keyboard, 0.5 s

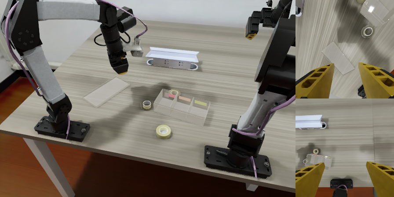R 379 290 613, 10 88 46, 97 1 -22, 94. L -112 454 701, 14 98 12, 26 9 -96, 54. Camera 608, -1 66 75, 100 1 0

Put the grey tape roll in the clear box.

L> d40 f38 s14 k2 e13 j4 x10
